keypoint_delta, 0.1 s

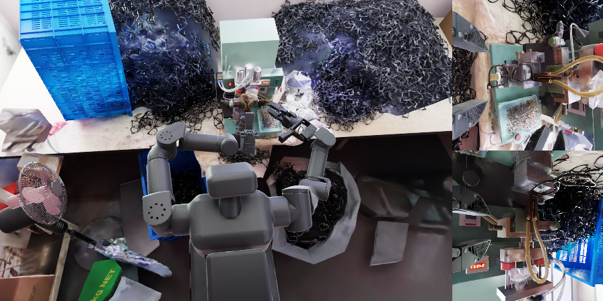R 222 1062 834, -69 9 72, -5 -100 7, 39. L 91 1089 692, 2 71 71, 100 0 -4, 75. Camera 1348, -1 88 47, 100 1 0

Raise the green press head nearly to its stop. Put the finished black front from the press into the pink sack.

R494501507500495500501504500 L501508509493500501501500498
